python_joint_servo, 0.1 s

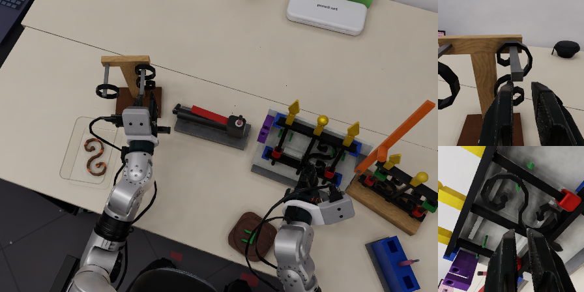R joints -29 -23 19 -30 82 -7 -70, 363 -128 148, 94 -6 -33, -32 -48 -82, 11. L joints -25 19 3 -12 -20 28 26, 411 241 148, 95 31 -1, 31 -95 -1, 17. Camera 75 -34 922, 34 12 -93, 32 -95 0
right.servo_j([-0.501, -0.396, 0.338, -0.532, 1.434, -0.118, -1.223])
right.gripper.move(0.011)
left.servo_j([-0.429, 0.328, 0.045, -0.204, -0.348, 0.488, 0.459])
left.gripper.move(0.017)

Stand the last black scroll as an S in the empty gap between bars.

left.servo_j([-0.432, 0.318, 0.020, -0.205, -0.343, 0.477, 0.457])
left.gripper.move(0.016)
